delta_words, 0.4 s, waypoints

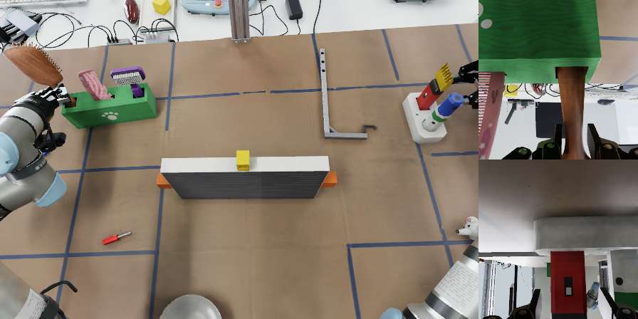R 533 726 511, -94 35 -3, 3 -1 -100, 58. L -537 657 516, -11 49 87, -99 -1 -13, 27. Camera 813, -5 91 41, 100 6 0

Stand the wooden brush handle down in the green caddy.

R right 0 tipaway 0 open 1 L left 1 down 49 away 6 tipaway 0 close 27
